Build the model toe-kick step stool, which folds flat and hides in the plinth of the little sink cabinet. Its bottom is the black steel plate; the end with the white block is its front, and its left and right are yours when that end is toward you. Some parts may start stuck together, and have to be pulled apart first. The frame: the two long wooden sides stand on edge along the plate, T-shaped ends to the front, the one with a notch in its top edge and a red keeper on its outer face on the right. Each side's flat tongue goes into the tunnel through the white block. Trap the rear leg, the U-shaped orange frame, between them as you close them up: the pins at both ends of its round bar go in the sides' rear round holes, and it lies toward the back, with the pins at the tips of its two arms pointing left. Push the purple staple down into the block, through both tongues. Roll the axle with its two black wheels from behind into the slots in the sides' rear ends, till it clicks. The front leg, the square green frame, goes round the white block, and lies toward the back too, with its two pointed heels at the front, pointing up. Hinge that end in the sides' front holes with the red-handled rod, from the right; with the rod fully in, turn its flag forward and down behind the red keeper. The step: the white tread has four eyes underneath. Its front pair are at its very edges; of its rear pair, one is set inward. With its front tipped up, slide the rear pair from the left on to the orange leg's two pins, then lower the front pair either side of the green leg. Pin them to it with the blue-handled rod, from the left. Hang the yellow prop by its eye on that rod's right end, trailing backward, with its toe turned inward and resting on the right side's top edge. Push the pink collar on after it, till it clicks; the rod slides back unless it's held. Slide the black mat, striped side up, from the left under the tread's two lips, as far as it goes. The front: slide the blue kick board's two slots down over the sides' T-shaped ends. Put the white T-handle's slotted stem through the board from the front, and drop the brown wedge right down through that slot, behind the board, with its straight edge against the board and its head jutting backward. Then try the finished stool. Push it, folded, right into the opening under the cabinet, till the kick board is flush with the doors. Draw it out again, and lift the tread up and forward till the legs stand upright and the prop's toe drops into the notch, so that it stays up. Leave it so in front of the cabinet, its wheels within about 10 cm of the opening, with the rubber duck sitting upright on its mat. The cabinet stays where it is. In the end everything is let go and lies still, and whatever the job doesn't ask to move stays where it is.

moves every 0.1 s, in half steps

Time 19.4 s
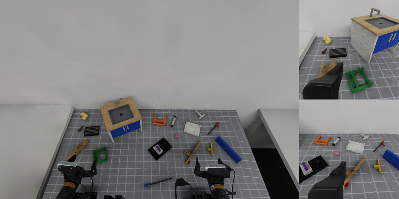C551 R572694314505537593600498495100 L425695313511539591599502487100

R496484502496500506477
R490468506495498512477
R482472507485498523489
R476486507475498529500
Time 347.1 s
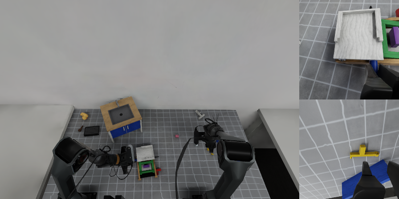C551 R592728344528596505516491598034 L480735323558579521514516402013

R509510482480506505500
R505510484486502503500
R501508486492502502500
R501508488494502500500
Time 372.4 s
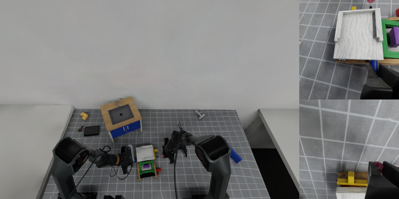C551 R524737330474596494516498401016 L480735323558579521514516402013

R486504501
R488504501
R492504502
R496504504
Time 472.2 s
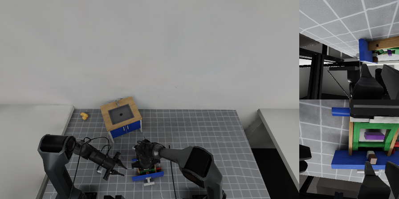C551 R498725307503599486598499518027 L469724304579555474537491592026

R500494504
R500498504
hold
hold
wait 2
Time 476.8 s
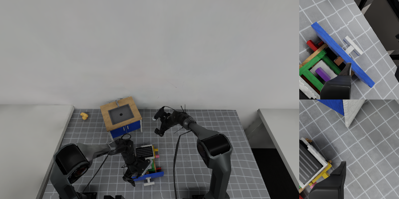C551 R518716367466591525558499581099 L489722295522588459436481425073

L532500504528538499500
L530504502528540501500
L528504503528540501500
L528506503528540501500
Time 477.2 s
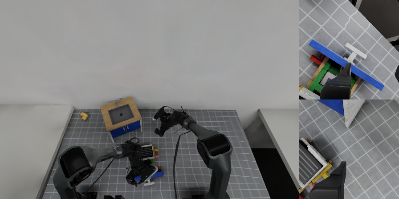C551 R518716367466591525558499581099 L492723294513593467421490440073

L530506502528540501500
L530506504528540501500
L530504504528540501500
L530504504528538501500
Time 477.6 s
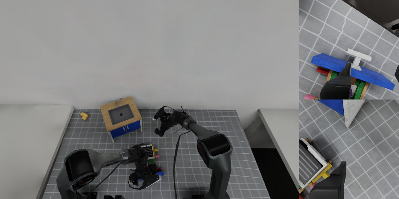C551 R518716367466591525558499581099 L495725294504597478409495459073

L528502503526534499500
L526502503520528499500
L526500505520526499500
L528500505520526499500
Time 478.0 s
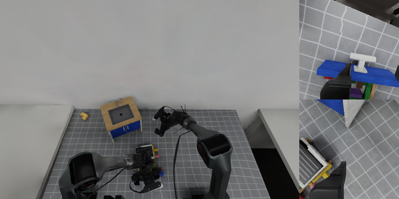C551 R518716367466591525558499581099 L498726293500599487403496475073

L526500503520526497500
L522498503514516497500
L518496505508508496500
L516494505504502496500
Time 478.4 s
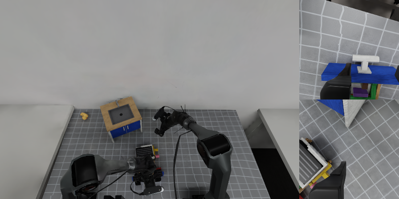C551 R518716367466591525558499581099 L499727293498600493401497483073

L514494503504502496500
L514494503504502496500
L514494503
L512496503
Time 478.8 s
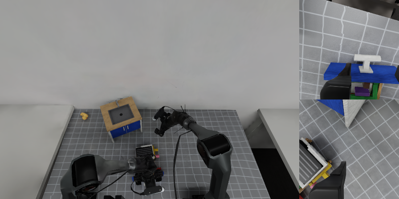C551 R518716367466591525558499581099 L500726294499600494401498484073

L508498502
L504500502
hold
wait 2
L500514498
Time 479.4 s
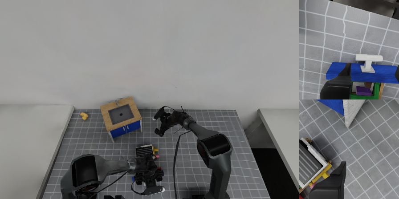C551 R518716367466591525558499581099 L501726294499600494401499484073

L500530496
L500538496
L496540494498500500500
L494534492
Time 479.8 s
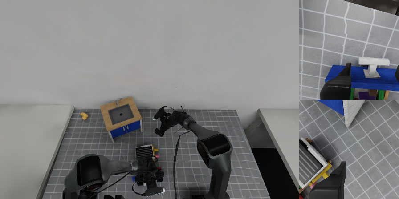C551 R518716367466591525558499581099 L502731294501600496401500484073

L494522492
L494518492
L494520490
L494522490
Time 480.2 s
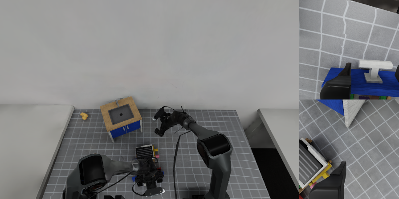C551 R518716367466591525558499581099 L502734294500600495401499484073

L494522490
L494522490
L492516490
L492510490
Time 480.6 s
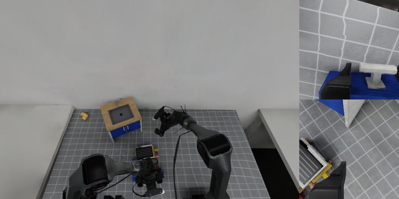C551 R518716367466591525558499581099 L502737294501600495401500484073

L492506492
L492504492
L492504490
L494504492496500500495
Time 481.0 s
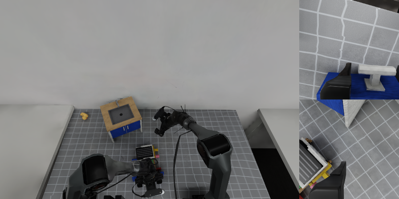C551 R518716367466591525558499581099 L501737293500600494401499484073

L498502496498500500495
L500500498498500500493
L500500500500500500493
L500500502500500500493
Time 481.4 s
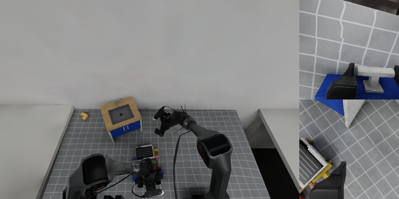C551 R518716367466591525558499581099 L501737292500600494401499484063

L500500502500500498493
L500500502500500500493
L500500502500498500493
L498500502500498500493
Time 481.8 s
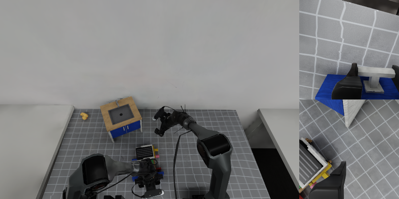C551 R518716367466591525558499581099 L501737292500600494401499485056

L500500502500498500495
L500500502500500500495
L500500500500500500506
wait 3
L494500508502496500500
L489500515504490502500
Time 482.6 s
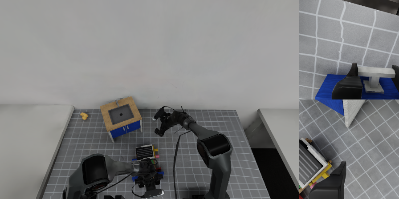C551 R518716367466591525558499581099 L501737292501600494401500484056

L483500521504486502500
L475500525506482504500
L471502529506482504500
L468502534506480504500
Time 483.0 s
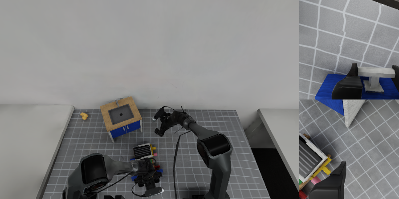C551 R518716367466591525558499581099 L500738295502600496403501477056

L468500534506482506500
L466500534506482506500
L466502532506482506500
L464502532506482506500
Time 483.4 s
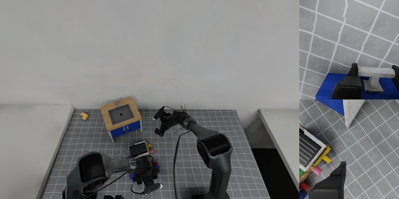C551 R518716367466591525558499581099 L498738299502600499405501469056

L466502532506482506500
L464502532506484506500
L464502534508486508500
L462502538508486508500
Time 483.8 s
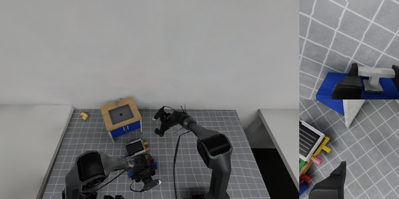C551 R518716367466591525558499581099 L495738302501600502408502462056

L460500546510490507500
L457500554510494509500
L464500544508498508500
L468500542508500508500
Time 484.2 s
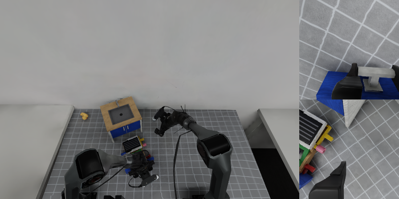C551 R518716367466591525558499581099 L491738308498600506409501459056

L470500540508500508500
L470500540508500508500
L476500531506500506500
L479500529504500506500
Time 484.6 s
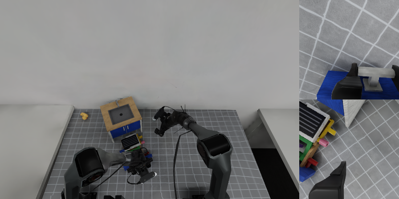C551 R518716367466591525558499581099 L489738313497600509409501459056

L481500527504502504500
L481500527506502504500
L481500529506502506500
L481500529506502506500
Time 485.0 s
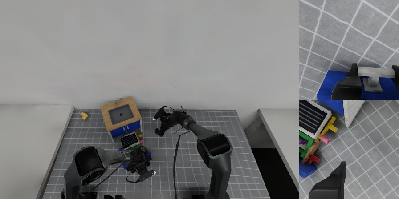C551 R518716367466591525558499581099 L487738315496599511409501459056

L481500529506502506500
L485500525504500504500
L489500521
L491500516
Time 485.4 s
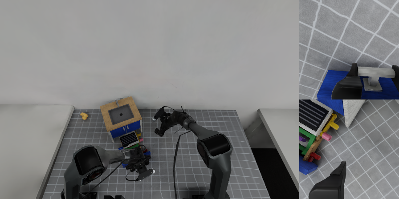C551 R518716367466591525558499581099 L486738317495599512409500459056

L491500514
L493500514
L493500514
L495500510
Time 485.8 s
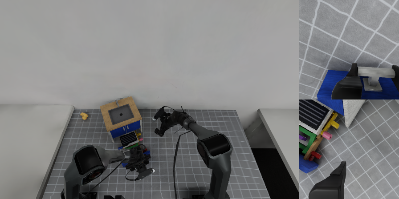C551 R518716367466591525558499581099 L486738318495599512409500459056

L494500508
L498500504
hold
hold
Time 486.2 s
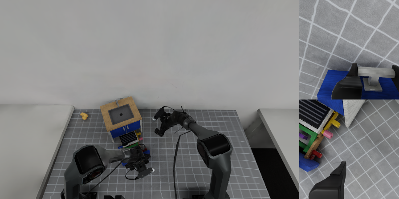C551 R518716367466591525558499581099 L485738318494599513409500459056

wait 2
L491500518504500502500
L480500537506500504500
L473500553510500503500
L471500560510500503500
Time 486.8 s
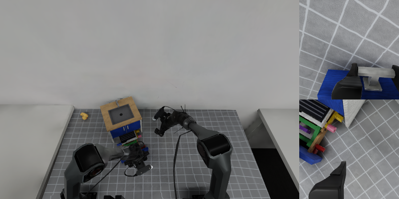C551 R518716367466591525558499581099 L482738324492598516409499459056

L473498561512502503500
L475498559512502503500
L477498559512500503500
L477498561514500503500
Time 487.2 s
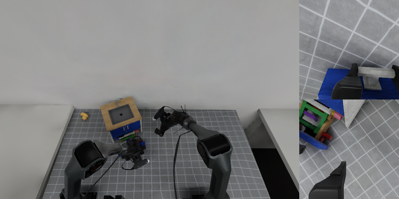C551 R518716367466591525558499581099 L477738334489597522409498459056

L479498559514500503500
L481498557514500503500
L490498539510500501500
L492498534510500501500
